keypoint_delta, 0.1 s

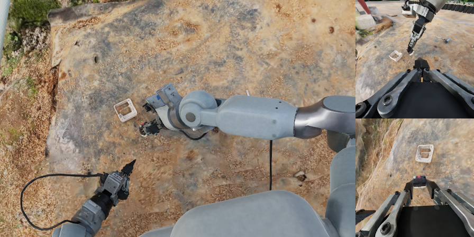R -99 1350 262, -51 86 0, 67 39 63, 33. L -127 1288 149, 47 48 74, 84 0 -54, 0. Camera 1447, 0 98 21, 100 0 0

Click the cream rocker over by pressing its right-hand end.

R499517501507504524476480524 L500500500
